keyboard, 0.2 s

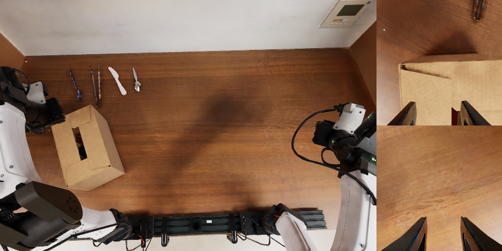R 426 587 228, 20 71 67, 96 1 -29, 30. L -415 587 253, -13 95 27, 91 1 42, 38. Camera 793, 0 93 36, 100 0 0

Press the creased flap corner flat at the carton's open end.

R> x1 L> d15 r6 s21 i8 j4 z42
